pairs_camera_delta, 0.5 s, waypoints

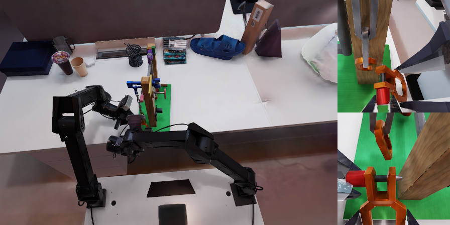R -114 74 907, 14 -38 92, 98 -7 -18, 39. L -145 36 906, 90 36 24, -10 71 -70, 11. Camera 863, -2 -52 -85

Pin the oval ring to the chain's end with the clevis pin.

R: position x=+7 y=+2 z=+3 rotation rx=-0.8 ry=+1.6 rz=-0.5 grip=-39 | L: position x=-24 y=+0 z=+7 rotation rx=+1.2 ry=-1.3 rz=-0.1 grip=-11
